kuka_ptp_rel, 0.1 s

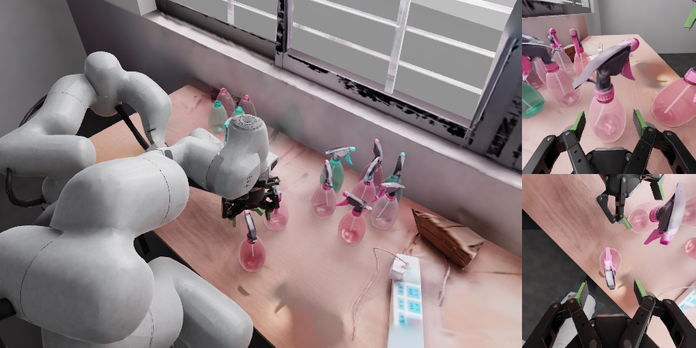R joints 7 -39 18 -164 13 126 -42, 292 -174 202, 1 0 -100, 83 -56 0, 87. L joints 45 85 -76 -136 -40 191 136, 441 -121 88, 11 -93 -35, -99 -11 0, 88. Camera -140 -617 1049, 50 47 -73, 69 -73 0

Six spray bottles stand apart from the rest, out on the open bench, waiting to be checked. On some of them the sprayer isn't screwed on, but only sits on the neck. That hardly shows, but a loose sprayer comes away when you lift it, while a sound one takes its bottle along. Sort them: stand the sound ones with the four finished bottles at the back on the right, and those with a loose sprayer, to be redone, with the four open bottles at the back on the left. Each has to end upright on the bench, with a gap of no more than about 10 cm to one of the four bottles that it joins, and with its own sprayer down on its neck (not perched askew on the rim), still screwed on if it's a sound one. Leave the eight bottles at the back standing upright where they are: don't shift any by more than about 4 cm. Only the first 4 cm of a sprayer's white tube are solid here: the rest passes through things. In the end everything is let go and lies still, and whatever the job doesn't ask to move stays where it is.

R: PTP_REL {A1 0.06, A2 0.46, A3 0.14, A4 -0.44, A5 0.14, A6 1.02, A7 -0.38}
R: GRIP(83.5)
L: PTP_REL {A1 -0.57, A2 0.32, A3 0.02, A4 0.48, A5 0.09, A6 0.21, A7 -0.05}
L: GRIP(83.4)
